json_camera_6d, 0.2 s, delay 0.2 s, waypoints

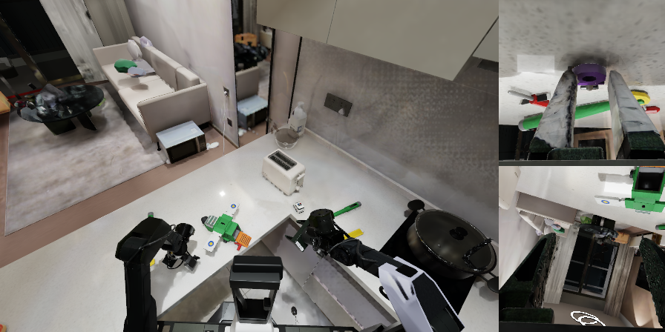R 162 235 775, -42 3 90, -68 65 -34, 65. L -344 403 932, -42 50 76, -41 64 -65, 26. Camera 966, 0 -70 -72
{"right": {"position": [0.162, 0.235, 0.775], "rotation": [0.602, 0.757, 0.253, -0.676, 0.652, -0.342], "gripper": 0.065}, "left": {"position": [-0.344, 0.403, 0.932], "rotation": [0.811, 0.582, 0.063, -0.412, 0.643, -0.645], "gripper": 0.026}}

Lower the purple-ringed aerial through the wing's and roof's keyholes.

{"right": {"position": [0.161, 0.233, 0.775], "rotation": [0.600, 0.759, 0.251, -0.678, 0.650, -0.344], "gripper": 0.066}, "left": {"position": [-0.315, 0.319, 0.874], "rotation": [0.942, 0.325, 0.081, -0.232, 0.808, -0.542], "gripper": 0.013}}
